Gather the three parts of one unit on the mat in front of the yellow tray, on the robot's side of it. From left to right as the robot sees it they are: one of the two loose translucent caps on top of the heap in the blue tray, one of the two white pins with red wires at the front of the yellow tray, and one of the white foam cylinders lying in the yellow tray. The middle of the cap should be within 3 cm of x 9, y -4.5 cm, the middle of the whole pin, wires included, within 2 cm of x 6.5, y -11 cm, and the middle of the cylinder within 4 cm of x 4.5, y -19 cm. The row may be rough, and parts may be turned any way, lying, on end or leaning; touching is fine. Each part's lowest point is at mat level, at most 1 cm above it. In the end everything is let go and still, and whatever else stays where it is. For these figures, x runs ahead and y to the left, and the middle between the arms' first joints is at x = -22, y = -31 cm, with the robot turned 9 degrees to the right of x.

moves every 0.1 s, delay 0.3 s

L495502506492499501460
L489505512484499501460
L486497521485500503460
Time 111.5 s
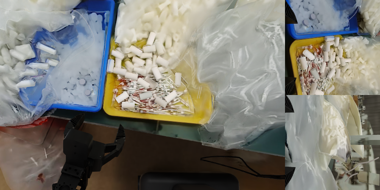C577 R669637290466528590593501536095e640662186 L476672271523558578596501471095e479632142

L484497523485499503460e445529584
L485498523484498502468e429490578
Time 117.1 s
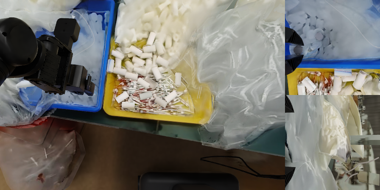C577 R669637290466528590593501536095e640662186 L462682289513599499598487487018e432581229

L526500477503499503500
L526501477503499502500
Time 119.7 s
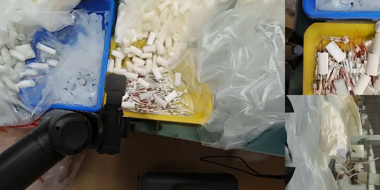C577 R669637290466528590593501536095e640662186 L484696268501599517599500489018e427602209

L500467498492499501500
L510468510495508502500
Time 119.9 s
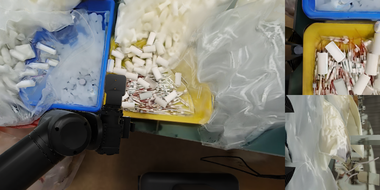C577 R669637290466528590593501536095e640662186 L484696268502598518599500489022e427603208

L521478516497515502500
L526489516498519503500
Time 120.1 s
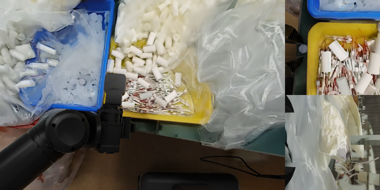C577 R669637290466528590593501536095e640662186 L484692266502599512600499490026e427600210

L530498515498520502500
L532501515498520502500
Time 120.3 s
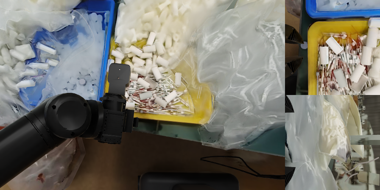C577 R669637290466528590593501536095e640662186 L488686269502600509599499484026e429590219

L533501517498520501500
L520500510499512500500
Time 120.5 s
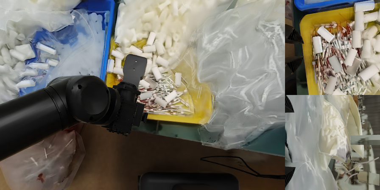C577 R669637290466528590593501536095e640662186 L493684272502600507596500471026e435577233

L519500510499512501500
L526501513498516501500
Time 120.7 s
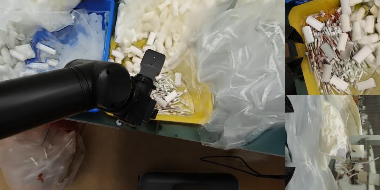C577 R669637290466528590593501536095e640662186 L500685275502600505591501458026e442572243

L520499511500512500500
L517500509500510500500
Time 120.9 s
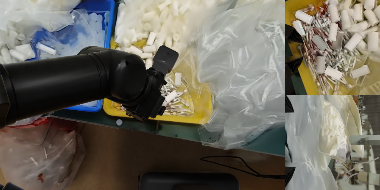C577 R669637290466528590593501536095e640662186 L504685278502600504587501450026e448570249

L519500508498512501500
L522499511499512501500
